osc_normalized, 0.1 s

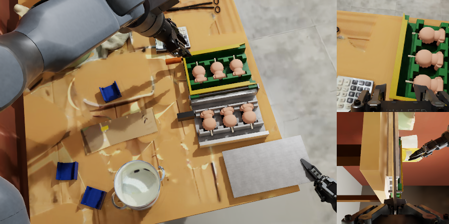R 339 -295 18, 79 61 -2, 1 1 100, 3. L 636 11 94, 16 -43 -89, -94 -34 0, 42. Camera 158 -8 868, 35 8 -93, 3 -100 -7

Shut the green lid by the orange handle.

[0.014, -0.066, 0.080, -0.001, -0.007, -0.013, 1.00, 0.051, 0.007, -0.009, -0.002, 0.002, 0.003, 0.15]
